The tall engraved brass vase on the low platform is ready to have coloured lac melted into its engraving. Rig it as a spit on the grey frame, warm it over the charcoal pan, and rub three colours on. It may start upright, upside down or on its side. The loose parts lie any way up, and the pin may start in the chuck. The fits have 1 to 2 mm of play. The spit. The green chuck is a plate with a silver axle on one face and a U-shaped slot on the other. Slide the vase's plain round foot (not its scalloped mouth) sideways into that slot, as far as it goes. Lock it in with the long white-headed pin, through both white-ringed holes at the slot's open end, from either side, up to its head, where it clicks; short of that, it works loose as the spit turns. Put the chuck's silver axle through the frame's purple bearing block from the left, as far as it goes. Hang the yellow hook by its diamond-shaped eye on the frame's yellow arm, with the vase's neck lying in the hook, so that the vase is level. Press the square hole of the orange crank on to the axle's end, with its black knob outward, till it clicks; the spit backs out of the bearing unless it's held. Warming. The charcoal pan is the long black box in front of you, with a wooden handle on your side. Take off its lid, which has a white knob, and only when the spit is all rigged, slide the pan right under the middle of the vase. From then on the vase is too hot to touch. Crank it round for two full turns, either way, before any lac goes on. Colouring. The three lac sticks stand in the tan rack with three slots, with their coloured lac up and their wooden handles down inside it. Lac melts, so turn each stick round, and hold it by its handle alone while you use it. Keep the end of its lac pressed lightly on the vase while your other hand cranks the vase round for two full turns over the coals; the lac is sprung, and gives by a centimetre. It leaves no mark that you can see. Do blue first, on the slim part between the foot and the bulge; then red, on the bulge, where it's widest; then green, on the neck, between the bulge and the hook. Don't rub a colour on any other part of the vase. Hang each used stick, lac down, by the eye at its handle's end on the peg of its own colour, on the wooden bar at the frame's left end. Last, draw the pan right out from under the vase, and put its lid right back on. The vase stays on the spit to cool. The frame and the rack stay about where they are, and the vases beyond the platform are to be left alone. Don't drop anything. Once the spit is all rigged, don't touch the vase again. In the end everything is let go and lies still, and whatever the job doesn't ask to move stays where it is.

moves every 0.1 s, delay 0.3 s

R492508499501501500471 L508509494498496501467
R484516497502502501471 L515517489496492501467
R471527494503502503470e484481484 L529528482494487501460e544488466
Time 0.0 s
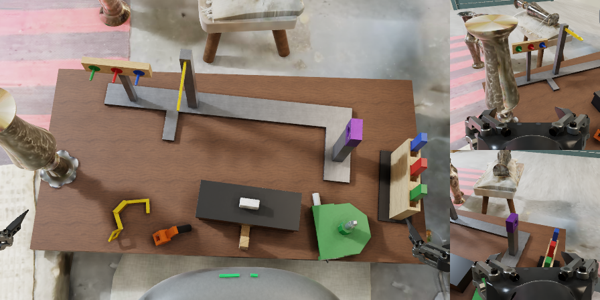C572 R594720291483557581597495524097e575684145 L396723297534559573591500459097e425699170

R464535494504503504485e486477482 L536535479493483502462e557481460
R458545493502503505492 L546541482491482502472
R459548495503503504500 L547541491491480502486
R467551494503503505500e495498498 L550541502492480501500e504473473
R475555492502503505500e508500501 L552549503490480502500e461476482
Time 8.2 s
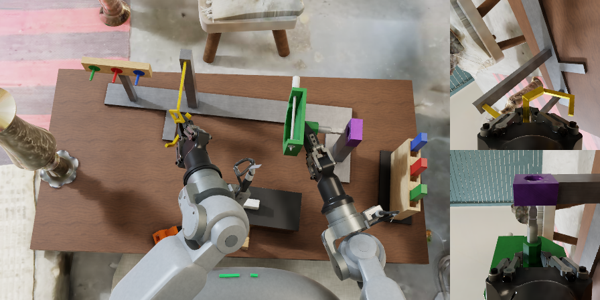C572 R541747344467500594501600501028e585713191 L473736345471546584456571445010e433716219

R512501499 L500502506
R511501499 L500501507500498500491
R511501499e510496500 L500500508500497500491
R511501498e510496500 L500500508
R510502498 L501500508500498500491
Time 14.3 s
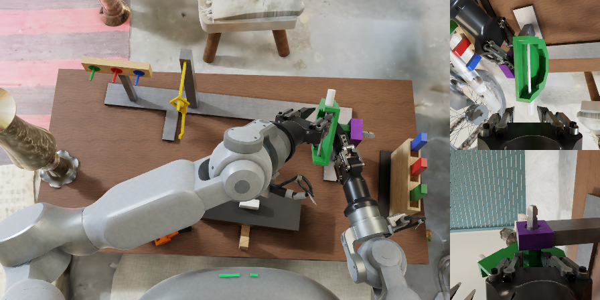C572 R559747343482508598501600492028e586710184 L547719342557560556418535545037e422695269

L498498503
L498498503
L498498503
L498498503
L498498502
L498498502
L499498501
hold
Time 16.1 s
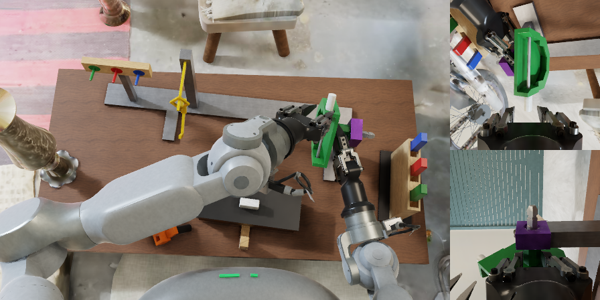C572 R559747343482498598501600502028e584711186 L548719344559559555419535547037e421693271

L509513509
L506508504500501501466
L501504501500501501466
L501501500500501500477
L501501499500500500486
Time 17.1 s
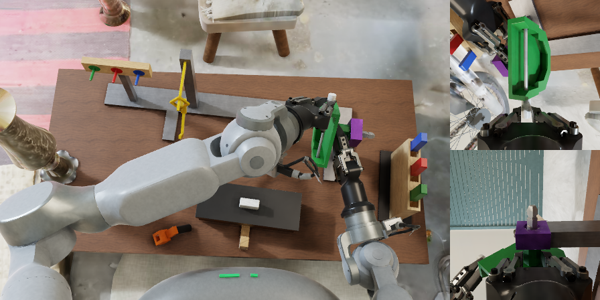C572 R559747343482498598501600502028e584711186 L554725350559560554420535549016e425690277

L501502499
L501502499
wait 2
L500498502
L501495504
L501493507
L501490509
L502483516e503487513
L503475523e504482518
L504473524
L504475524
L504473527
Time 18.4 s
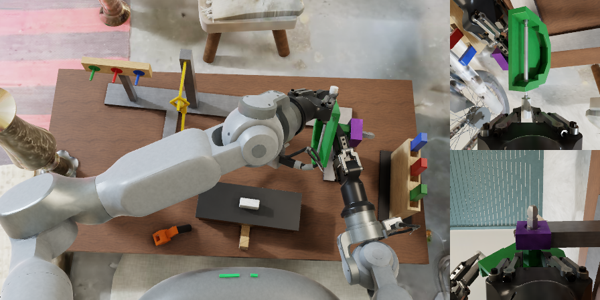C572 R559747343482498598501600502028e584712186 L554721354559561553420535549015e426687280

L504472527e507475520
L504473526e505471521
L503472527
L503475524
L502474524
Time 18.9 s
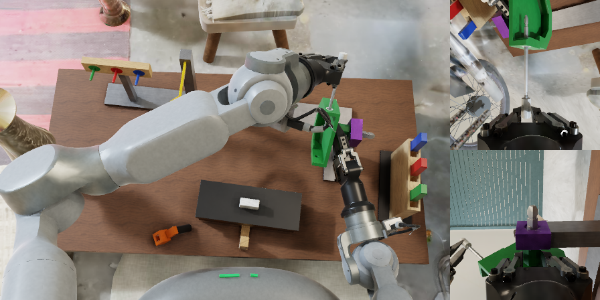C572 R559747343482498598501600502028e584712186 L557708367559560553420535549015e430677289

L494474515500501494490e486478507
L486475506500503488490e468483499
L470479494500505483490
L467478481499507477490
L461479478498506476490
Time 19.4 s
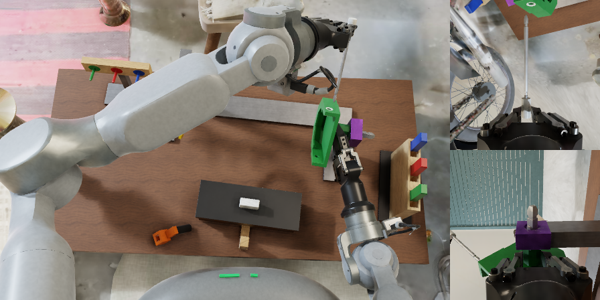C572 R559747343482498598501600502028e584712186 L557695376564556552424541550015e429668293

L462477477499507475490
L461479475499505476490
L458487477497502479490
L461490473496500482490
L459494473496497484490
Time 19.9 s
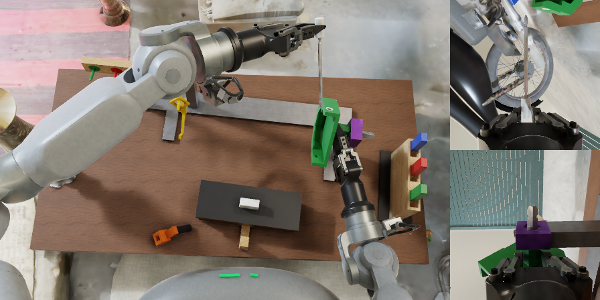C572 R559747343482498598501600502028e584712186 L539684367587524542454568557015e403672277

L459499469495495487490
L459506468494493490490
L459509465493490493490e470490448
L459515463491488496490e470482447
L460518463489486498490
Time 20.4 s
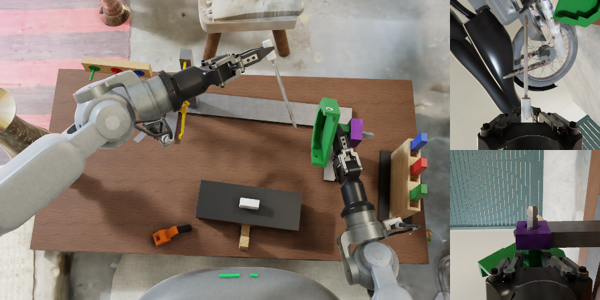C572 R559747343482498598501600502028e584712186 L517682354589500547474583549015e385672254

L460522464488485500490
L463527467487486501490
L464531472485487502490
L465536477483487504490
L465538481483487505490
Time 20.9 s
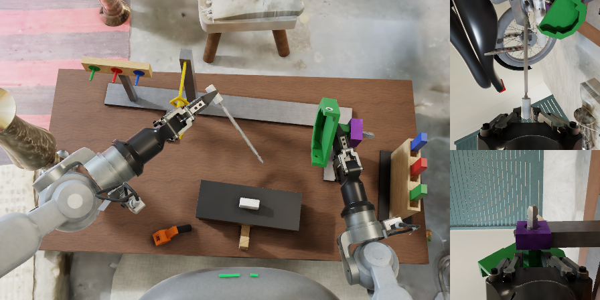C572 R559747343482498598501600502028e584712186 L492693338573507568468592524015e371660231

L467541485482488505490
L467544488480488505490
L467546492479488506490
L468547494479489507490
L468547499479489507490
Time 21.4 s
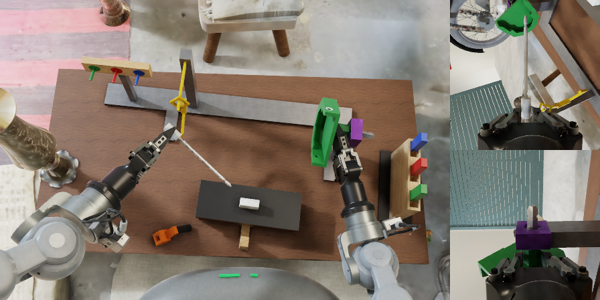C572 R559747343482498598501600502028e584712186 L472715329552537577459590484015e366645225

L467548502478488507490e506528501
L468548504478488507490e509537503
L468548504479488507490
L469547504479489507490
L470547503478488507490
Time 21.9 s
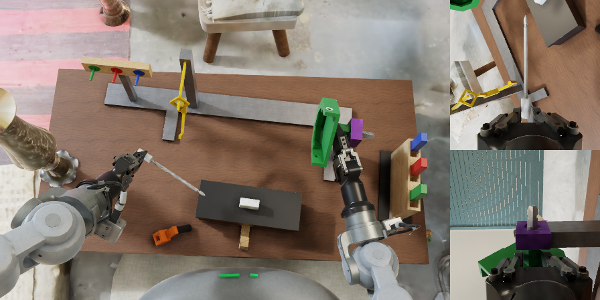C572 R559747343482498598501600502028e584712186 L454743325529573562457568441015e368651226

L472548504478488507490
L473548504478488507490
L480544503478488507490e533540533
L487539503478488508490e537536538
L495527503484491505490
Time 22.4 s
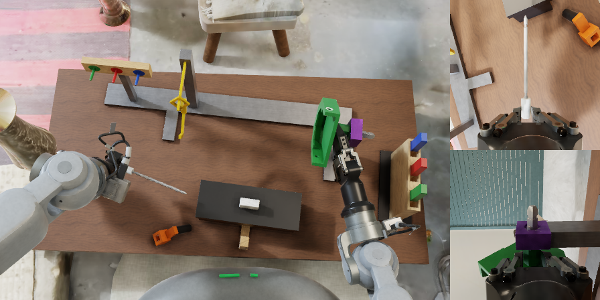C572 R559747343482498598501600502028e584712186 L439769324507595530466531411015e377671236

L494517504490493504490
L495508501495496502490
L499502502
L499499501
L500498501
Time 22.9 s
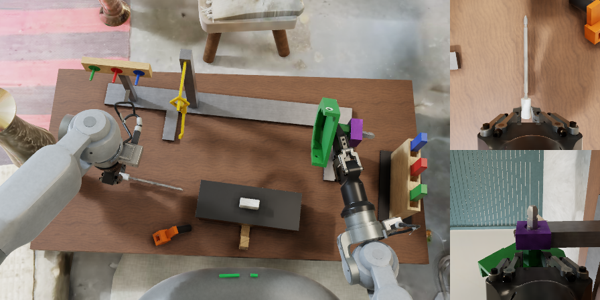C572 R559747343482498598501600502028e584712186 L434784323495600501479500402015e391684250

L500498502
L500498502
L500498501
hold
L500498501
L500498501
L500498501
L501499501
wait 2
R500500500500500499516 L501505501
R500500500500500499516 L501511501
R502500487500500500514 L501514499
R503500473 L500514498
R503504459501494496505e522482474 L500509499499500499516e499496504
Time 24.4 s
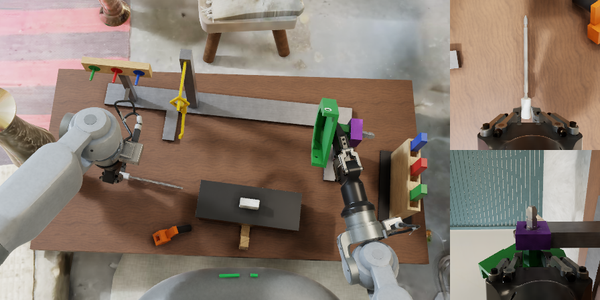C572 R559747343482498598502600502034e584711185 L434785324495600501480500402015e391684251

R501503452504489491500e531477476 L499504499500500499516e496493505
R498509449506482484510 L496500501500500501513
R495512449507478480508 L499500499500500501505
R492514452507478478508 L501488500
R486514454507478478505e533478500 L501477499
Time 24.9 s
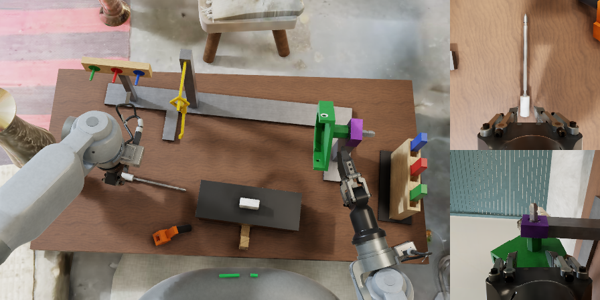C572 R560747326472494596510599509048e592704177 L434789324496600501480500402027e392684252

R476510462507478478500 L499472499503498495511
R471507468508478479500 L498474497506496491511e475479480
R459501475509477480500 L490486492508493488524e470478465
R453501480509477480500 L491494490510491484519
R445497485509477480500 L487499486511490483526
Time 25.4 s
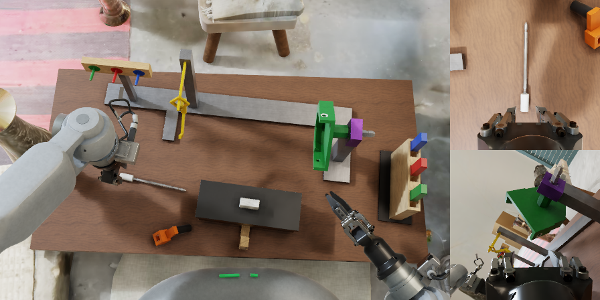C572 R552752305436500576539586534058e610694178 L435781323501600503482503402035e387680248

R441496488510477480500e508503522 L486499487512490482517
R438494489511476483500e502510527 L486500486511490482527
R439495492511476484500 L484501486510490483520
R438498492512475485500 L484500487510490483523
R438499492513474487500 L481500487510489483514
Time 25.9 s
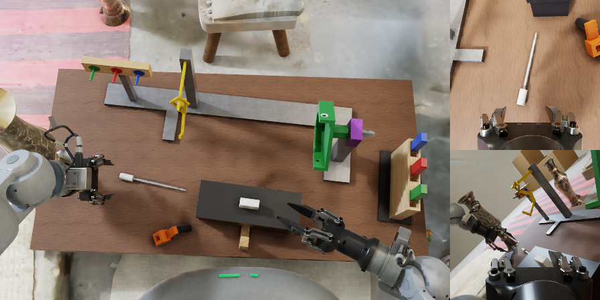C572 R526752297413518545547559566058e618692189 L431778319530592526504526404070e373667228

R439505493513474488500 L478498488510489482509
R441509493513473489500e474523556 L477498488510489482500
R446519492512473488500e469520557 L474496489511489483500e503506480
R449525492512475487500 L475495489510489483500e506514477
R455535489511476485500 L472491492510488483500
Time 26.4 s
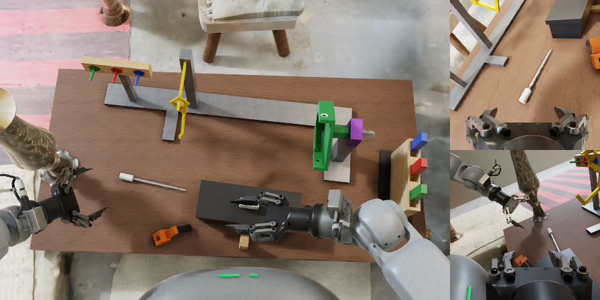C572 R497753295408537510521528594058e613700214 L425775315552568551534539414095e369657216

R458541487511476485500 L470489494511488483500
R464541487510478486500 L469487493510489483500
R468539487510480486500 L467485494510489483500
R477529489507486490500 L452472496514484480500e638627438
R483518490503490494500 L436469489514480477500e631606477
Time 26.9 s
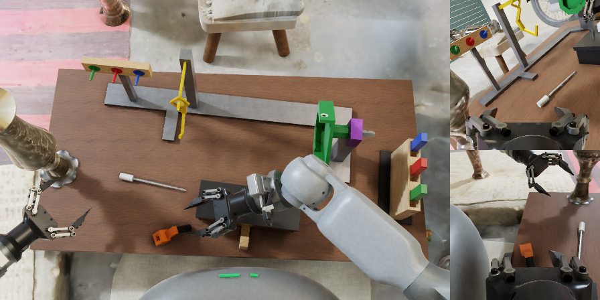C572 R475768293423561483481504598058e597706242 L416769311559537572561538431095e375667206

R494511494501495496500 L436472482514479474500e603577503
R497504497 L445474480515480472500e571549517
R500503497 L458476491514482474500e539527521
R500503498 L470480504512486479500
R501503498 L486482516510490483500
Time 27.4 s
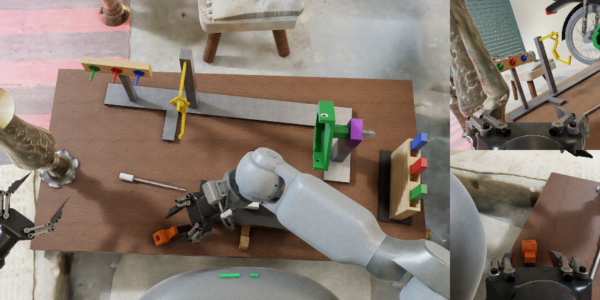C572 R466778291435572475463499593058e585705254 L401755312552504586582528449095e411703191

R501502498 L497488522509491484500
R500501499 L502491520507494488500
R500501499 L503494516504496492500
R501502498 L501498508502498496500
R501502498 L503500502
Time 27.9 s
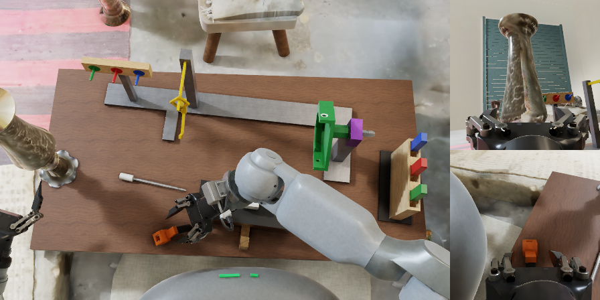C572 R466778290436572475463499593058e585705254 L391744318527471592596504473095e424712201

R501502499
R501501499
R501501498
R500501498
R500501499
R501502499
R501502498
R500501498
R500501499
R501501499
R500501498
R500501498
R500501498
R500501499
R500501499
R500501499
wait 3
R495507497500501500493 L502497510500499500500
R489514495500501501493 L505493521
R485518492500500501490 L508488527501498500500
R485519493500500500494 L507487528
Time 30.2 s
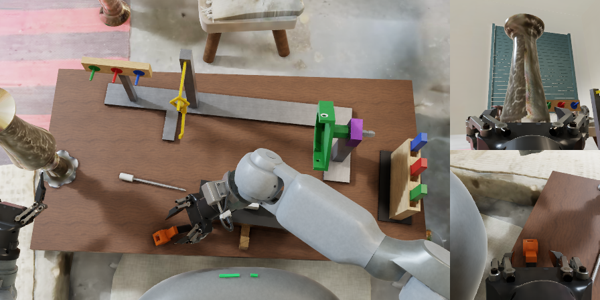C572 R466779290436573476463499593057e585706254 L392743321523467592597500476095e427714204

R486515494 L507489523501498499500
R489512495 L505489520
R494506498500500500460 L503494511500499500460
R498502499500500500460 L500496505500500500460
R500500500500500500465 L499499501500500500460
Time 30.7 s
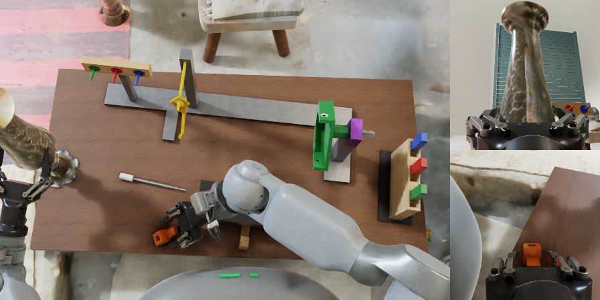C572 R460787287435572476464498593047e579708252 L395739333519467592598499479095e430715207

R500500500500500500473 L499499500501500500460
R500500500500500500473 L499499500501500500460
R500500500500500500473
hold
hold
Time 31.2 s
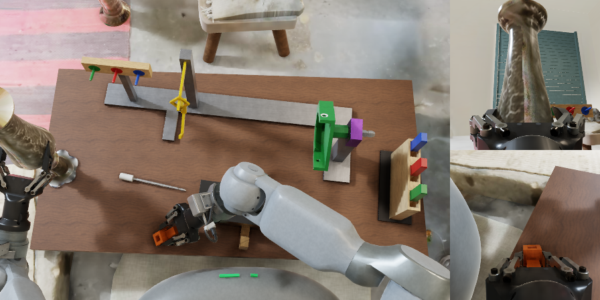C572 R459788287435572476464498593028e578708252 L396738335519466592598500479088e431715207

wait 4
R501489499 L499489501
R502477499500501501490 L499478501
R515468496500504508490 L508470499500501504490
R529467493500506513490 L516467499500502507490
R548471489500509517490 L528473497500505511490e508498481
R553467489500511521490 L537479497499507515490e507497482
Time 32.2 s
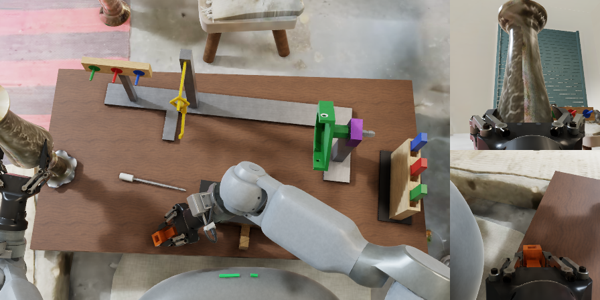C572 R459782286433570476465498594028e582708250 L395735335519468593598499480088e431715204

R560472488501513519490 L540483496498507517490
R559472491504514517490 L542482496498507517490
R556474491506514516490 L544482496498507517490
R555476492508515515490e535470444 L544483496499507517490
R554478493510517512490e528468445 L544483496499507517490e490489478
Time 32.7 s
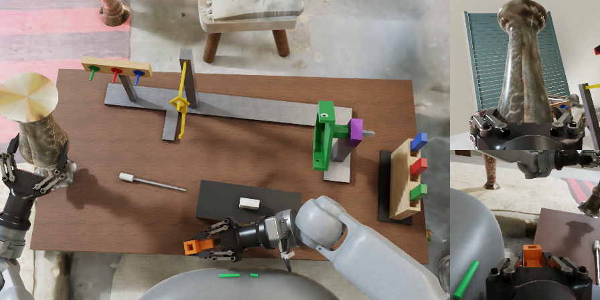C572 R480765279410542491485487598028e608703224 L411728334534481592593520469088e433713194

R553479496512519511490 L544484496498507517490e485487478
R552479497513519509490 L546485495498508517490
R551482496513519507490 L547484496499508517490
R549479501513520505490 L545485497500507516490e488490488
R549478505511521503490 L545486497500507516490e483489489
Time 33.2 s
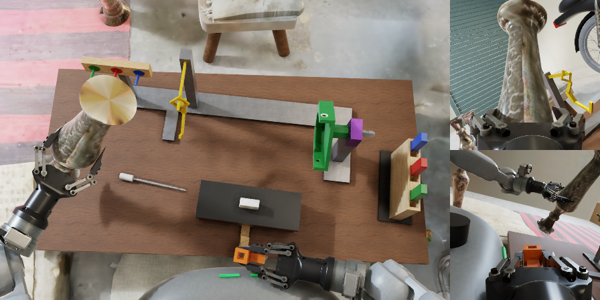C572 R506752275405515526520469593028e624688197 L432726331549502587578545456088e431709184

R548474511509521500490 L547490496500508517490
R548471515507520498490e511468482 L547489496500507516490
R546468522505520495490e518461492 L546490497500506515490
R544469525502519491490 L547491497501507515490e485496503
R540474530500517487490 L548492498501507515490e482497508
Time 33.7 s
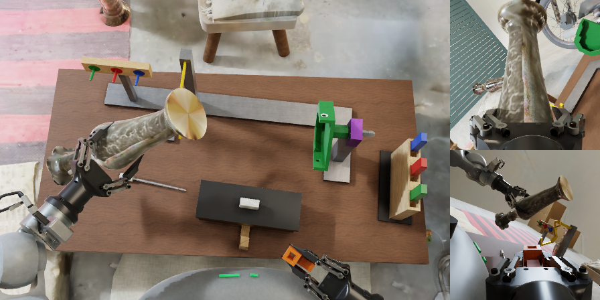C572 R532741277421501562555455570028e627674179 L453725329555524580554563444088e426705179

R538480536499515484490 L548493498501507515490
R535488541498511481490 L549494497501507514490
R532496543496509479490 L548495498501506514490
R531503546495508478490e506498512 L548495498501506515490
R529507547495507477490e501511511 L549494498502507514490e497510532
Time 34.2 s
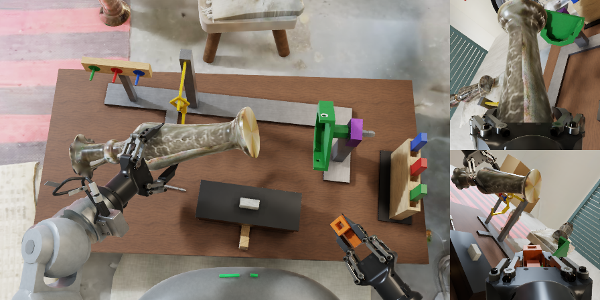C572 R556732292449517584562440550028e635657178 L474728328553543573527573437088e422705184

R530510550495506475490 L549494498502507514490e499511537
R527514549493505475490 L546498498501506514490
R527518549492505475490 L538495498501505509490
R528521549492505474490 L528494499501504506490
R524521542492505477490e486544537 L513495501501501503490
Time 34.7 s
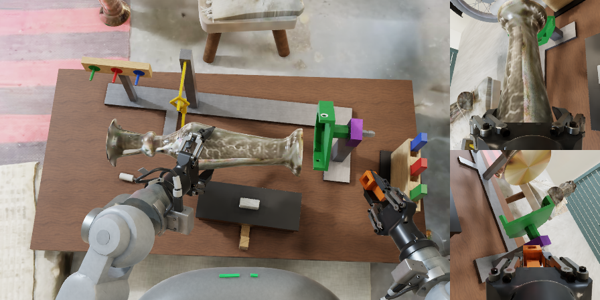C572 R574738316476545586538423551028e637660187 L495731326543559568497576435088e422710197

R519520535493504481490e484539535 L507493501e495500509
R512515525496504488490 L502495501e492498507
R508510517497502493490 L502494502
R502507507498501497490 L503493502
R501501503e493509497 L502493502
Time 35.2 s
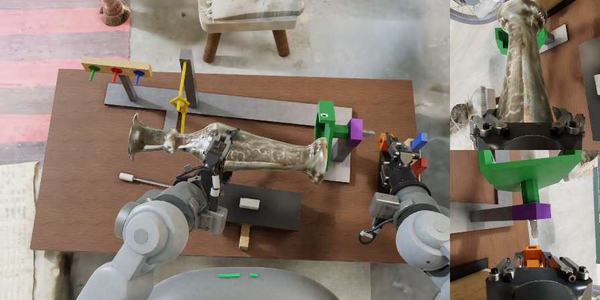C572 R587747337506560579508420560028e633679204 L504731326541564566489575435088e424713207

L502494502
R501498501 L502494502
R502498501 L502494502
R501498501 L502494502
R501498501 L502494502
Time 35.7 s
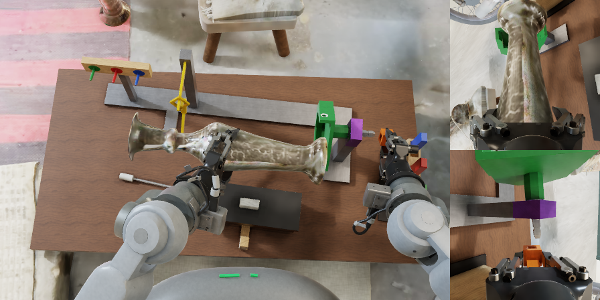C572 R588750340510562578505421562028e629685207 L504731326541563566489575435088e422713207

R501498501 L502495501
R501498501 L502495500
R501498501 L501497500
L501498500
hold
